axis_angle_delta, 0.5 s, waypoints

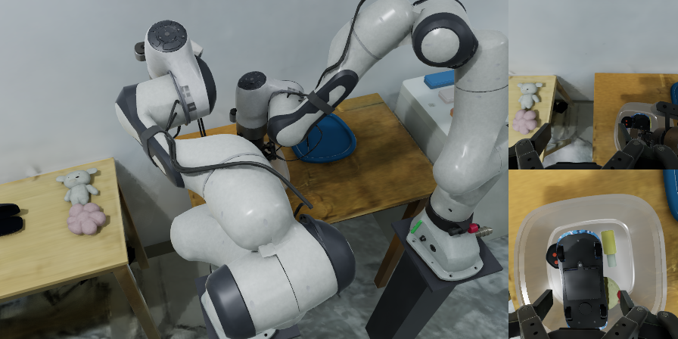R 336 159 116, 5 -1 -100, -23 -97 0, 87. L 354 361 413, 50 0 -87, 2 -100 1, 87. Camera -513 416 1164, 61 -19 -77, -30 -95 0

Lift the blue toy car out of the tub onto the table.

right position: 0.7 1.3 -0.8; rotation: 0.41 0.90 0.17 0.7; gripper: 8.8
left gripper: 8.8
